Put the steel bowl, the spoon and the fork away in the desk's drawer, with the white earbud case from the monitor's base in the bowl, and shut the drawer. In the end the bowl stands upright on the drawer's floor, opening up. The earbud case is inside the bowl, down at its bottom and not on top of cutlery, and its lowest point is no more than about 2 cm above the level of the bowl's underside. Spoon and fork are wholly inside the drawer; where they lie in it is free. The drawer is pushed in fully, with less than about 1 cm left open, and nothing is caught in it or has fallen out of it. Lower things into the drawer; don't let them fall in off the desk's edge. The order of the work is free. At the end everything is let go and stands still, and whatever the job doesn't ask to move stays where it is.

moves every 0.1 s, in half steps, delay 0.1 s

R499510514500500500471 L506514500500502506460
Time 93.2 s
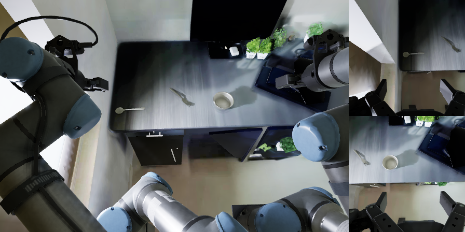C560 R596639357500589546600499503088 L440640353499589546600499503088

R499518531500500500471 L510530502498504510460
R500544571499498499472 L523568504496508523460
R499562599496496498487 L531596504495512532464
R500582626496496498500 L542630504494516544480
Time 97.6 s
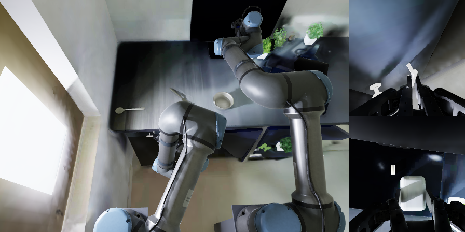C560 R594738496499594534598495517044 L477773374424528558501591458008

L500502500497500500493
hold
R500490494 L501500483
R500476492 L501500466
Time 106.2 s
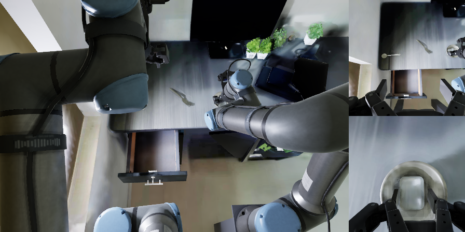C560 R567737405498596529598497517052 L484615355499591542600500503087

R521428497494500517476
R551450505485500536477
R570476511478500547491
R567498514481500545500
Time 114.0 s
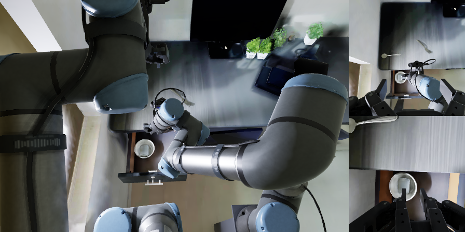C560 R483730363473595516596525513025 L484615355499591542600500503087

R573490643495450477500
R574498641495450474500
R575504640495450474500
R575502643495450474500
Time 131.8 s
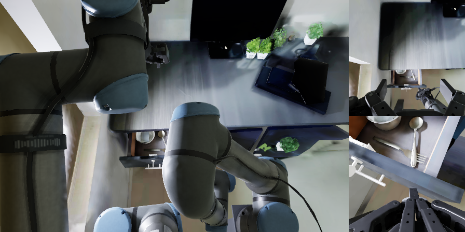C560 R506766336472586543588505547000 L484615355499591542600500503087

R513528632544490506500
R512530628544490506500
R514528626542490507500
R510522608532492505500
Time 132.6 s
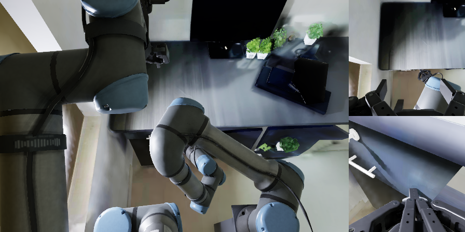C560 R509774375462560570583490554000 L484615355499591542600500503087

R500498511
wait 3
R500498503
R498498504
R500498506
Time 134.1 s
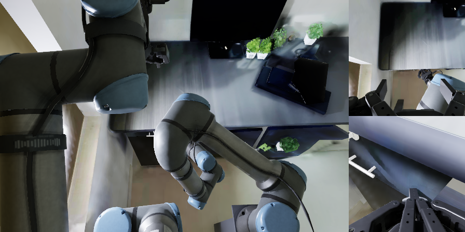C560 R509774378462560570583489554000 L484615355499591542600500503087

R501500504
R500500500
hold
R500500497
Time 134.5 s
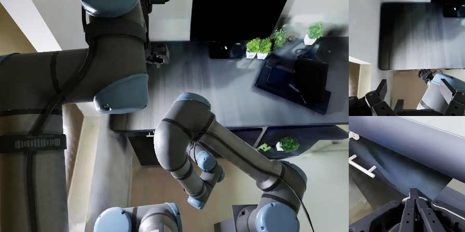C560 R509774378462560570583490555000 L484615355499591542600500503087

hold
hold
R513494482
R524488467
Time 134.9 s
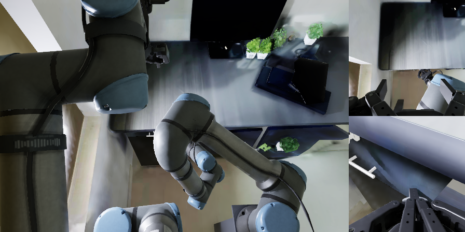C560 R509773378462560570583490554000 L484615355499591542600500503087

R542474436492500494540
R554466417485502490540
R548466425481502488540
R533476447483502491540
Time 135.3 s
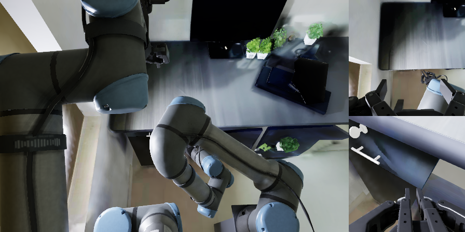C560 R517769366465566567583489555019 L484615355499591542600500503087

R514488476490500495535
R505494487496500498523
R499500499500500500511
hold
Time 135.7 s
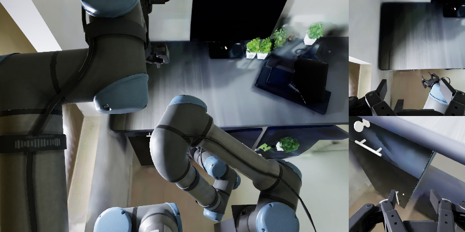C560 R520766362467571563583490555060 L484615355499591542600500503087

hold
hold
hold
hold
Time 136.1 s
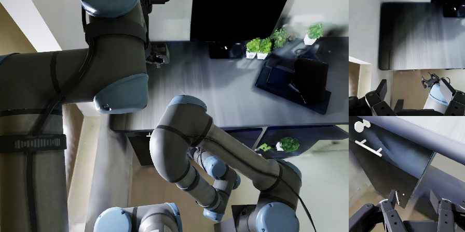C560 R520766362467570563583490555060 L484615355499591542600500503087

hold
hold
hold
hold
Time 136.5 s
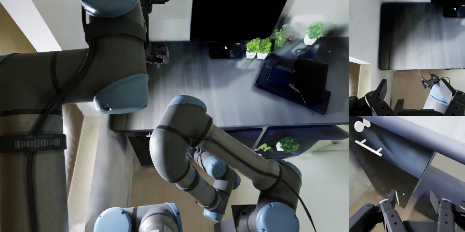C560 R520766362467571563583490555060 L484615355499591542600500503087

hold
hold
hold
hold
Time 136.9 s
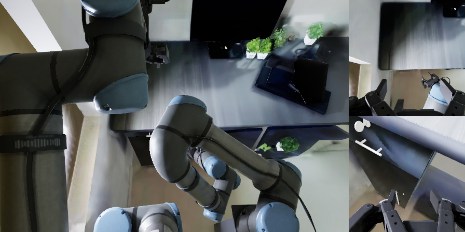C560 R520766362467571563583490555060 L484615355499591542600500503087

done
